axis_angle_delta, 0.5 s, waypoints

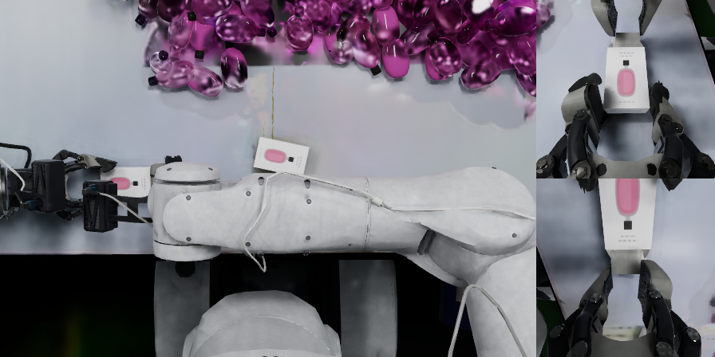R 222 160 33, -1 29 -96, 100 -1 -1, 31. L 225 252 26, 0 -92 -40, -100 0 0, 51. Camera 328 -5 863, -12 1 -99, -1 -100 -1

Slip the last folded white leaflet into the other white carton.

right position: 0.2 1.2 0.2; rotation: 0.97 -0.19 0.17 3.3; gripper: 2.8
left position: 0.0 -0.1 -0.1; rotation: 0.77 -0.34 0.54 0.2; gripper: 4.7
